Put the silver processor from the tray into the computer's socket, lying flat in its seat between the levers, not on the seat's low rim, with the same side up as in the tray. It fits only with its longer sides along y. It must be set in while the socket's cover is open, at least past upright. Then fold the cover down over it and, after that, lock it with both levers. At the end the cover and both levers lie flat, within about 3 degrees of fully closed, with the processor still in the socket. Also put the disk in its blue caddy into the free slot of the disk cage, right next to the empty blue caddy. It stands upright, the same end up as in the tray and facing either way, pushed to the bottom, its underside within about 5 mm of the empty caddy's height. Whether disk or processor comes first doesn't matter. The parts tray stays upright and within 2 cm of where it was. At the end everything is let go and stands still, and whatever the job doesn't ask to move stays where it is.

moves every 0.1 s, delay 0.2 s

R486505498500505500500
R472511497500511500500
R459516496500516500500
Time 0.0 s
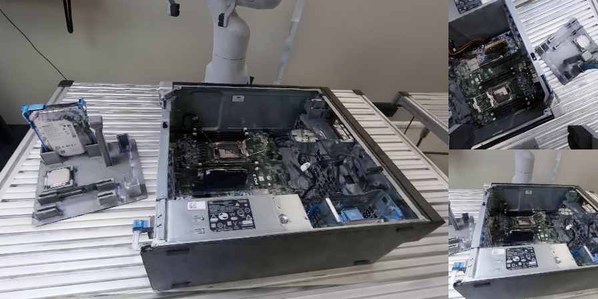C544 R491534365500600500404500528078e523456477

R451522494501519500493
R449526493502519500493
R449526492503519500500
R450525491503519500500
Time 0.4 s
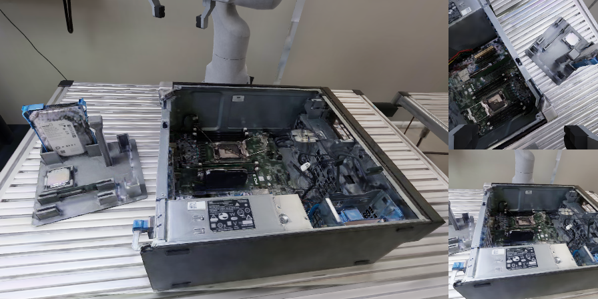C544 R480538364501600497410502543067e523454473

R449523490503519501500
R449523490503519501500
R449523490503519501493
R448523490503520501493
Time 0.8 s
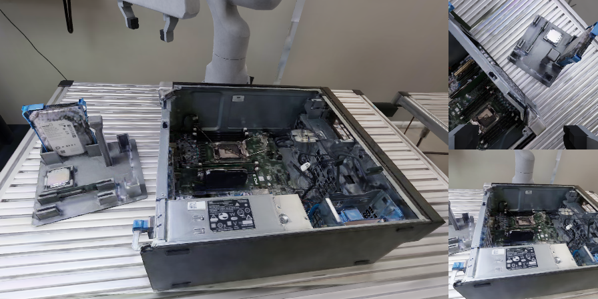C544 R466543363501600497419502559071e520451463

R448523490503519500500
R448523491503519500500
R448524491503519500500
R448524491503519501500
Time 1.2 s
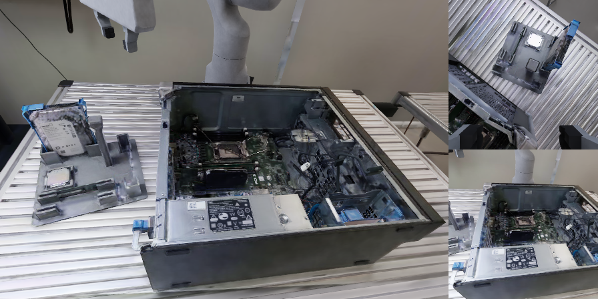C544 R453548361501600498432502573064e515449452

R448525490503520501493
R449526490502521501493
R454525491502519500500
R455528492502515500500
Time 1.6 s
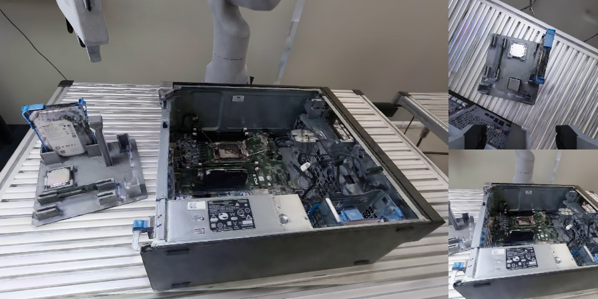C544 R439554360500600498447501585053e508449442

R458528492502512500500
R462528492501509499500
R473521492501507499500
R479521492500505499500
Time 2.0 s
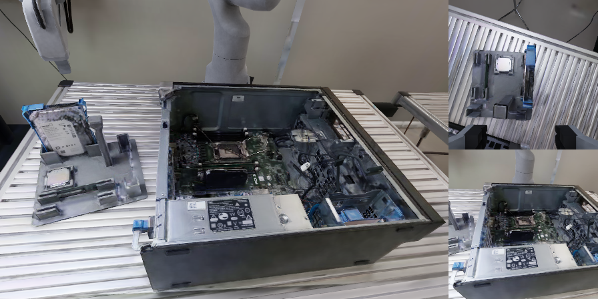C544 R427560359499600500458500591057e501450433

R484519493499503499500
R486519494499503499500
R486518495
R487517496
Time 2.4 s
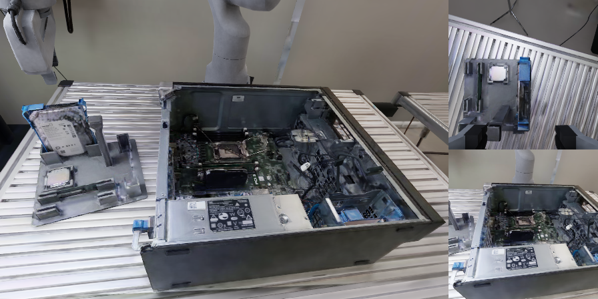C544 R422565358499600501460499592057e496452428

R488515496
R489515496
R489514496
R489514496
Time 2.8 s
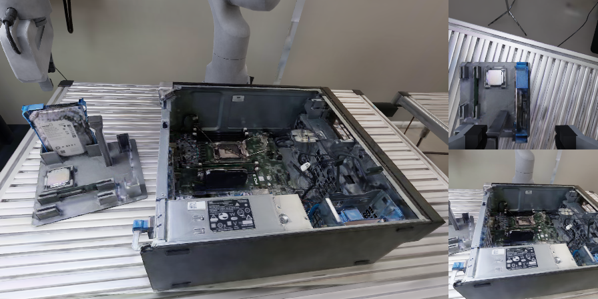C544 R420568358499600501462498592057e494453425

R490512496
R492510497
R494508497
R496507497
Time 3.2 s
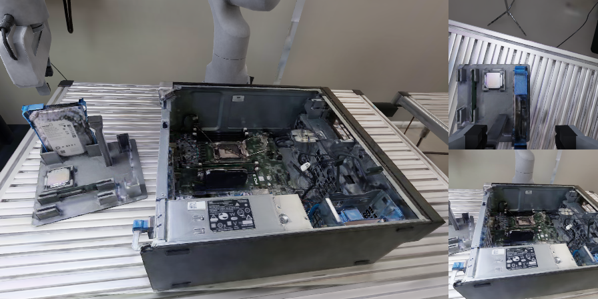C544 R418570357499600501462498593057e493454424

R496506497
R496506498
R496505498
R497504499
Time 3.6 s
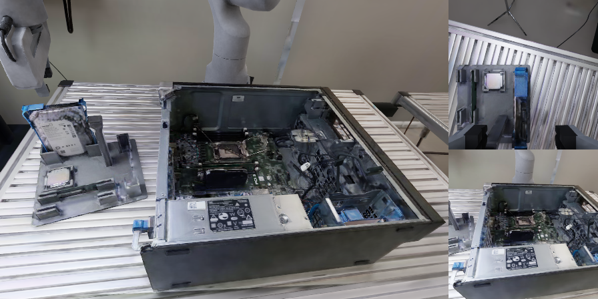C544 R418570357499600500462499592057e492454423

R498503499
hold
hold
hold
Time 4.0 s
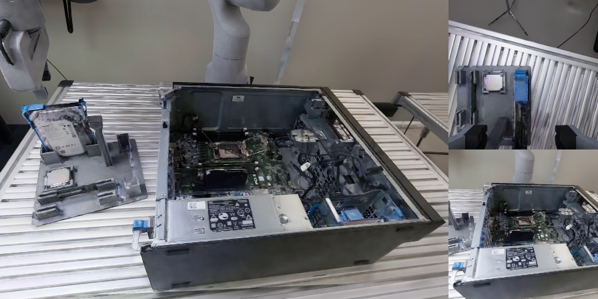C544 R417572357500600500462500592057e491455422

R501498500
R501498500
R502498501
R502499501
R502499501
R502499501
R502499501
R502499501
R502499501
R502499501
R502499501
R502499501
R502499501
R502499501
R502510501
R502519501
R502522501
R500526499500501500491
R498527498500501500491
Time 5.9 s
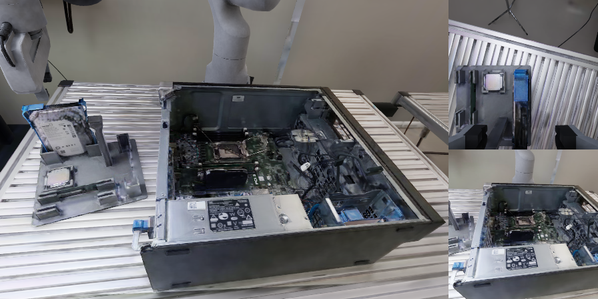C544 R418573357500600500462500593057e490455421

R497526496
R497524496
R497520496
R497518496500500500494
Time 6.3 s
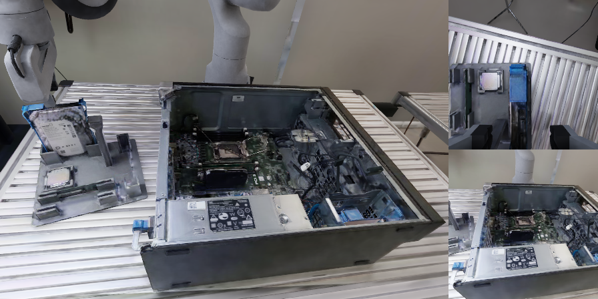C544 R418578358500600500463500593048e489456419

R497517496500500500494
R497518496
R497518496
R497516496500499501495
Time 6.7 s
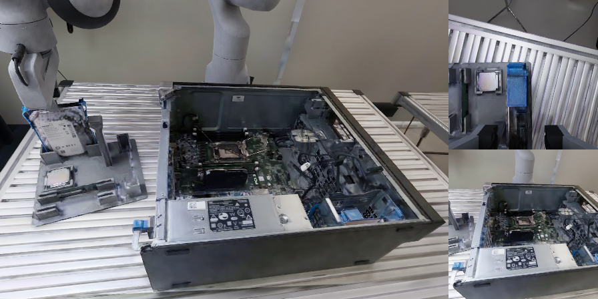C544 R418581358501600500463500593041e488457417

R497513496500499501495
R497511496
R498509496500500500505
R498509496
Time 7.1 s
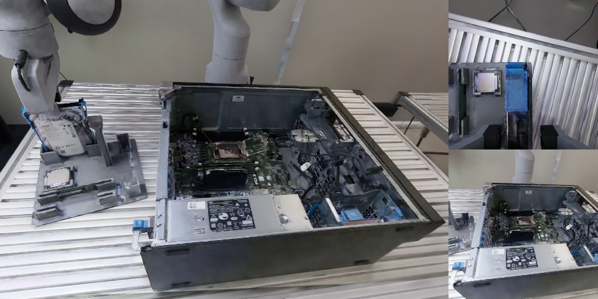C544 R418583358500600500463500593036e487458416

R498508497
R497506497
R497503498
R496500498
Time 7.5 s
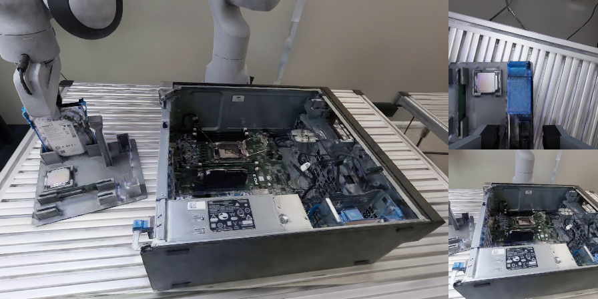C544 R418585357500600500463500593036e486458415

R496498498
R497498499
hold
R501499500501499500464
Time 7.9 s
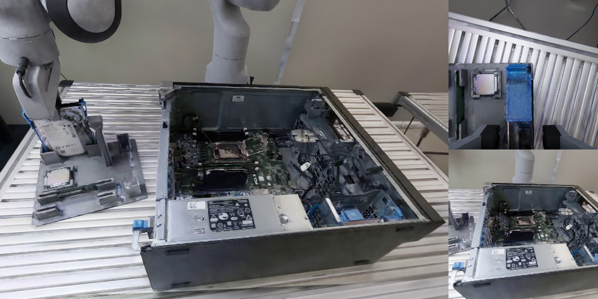C544 R417585357500600499463500593036e486459415

R502500500501499499464
R502500500501500499479
R502500501501500499479
R502500501501500500479
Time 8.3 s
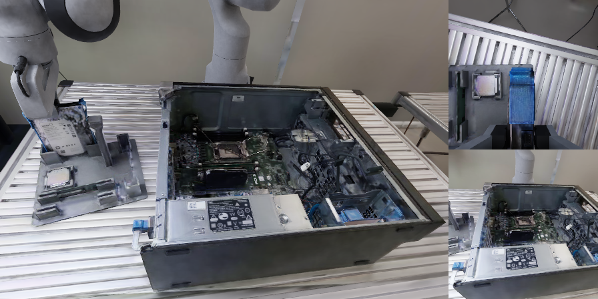C544 R417585356500600499463500593021e486459415

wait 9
R501488501
R501476501
R500464501
R498453501
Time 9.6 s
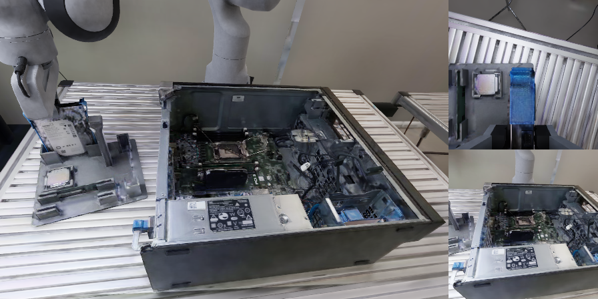C544 R418585357501600501462499593021e486459415

R496433500498501502490
R495418500497501502490
R495407501497501503490
R495425501497501503490
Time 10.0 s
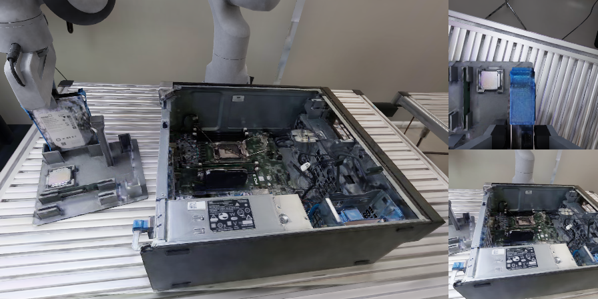C544 R418575356503600503462498593021e490456420

R496425502497501504490
R504427498497500503490
R511423493498500503490
R523434487497501503490
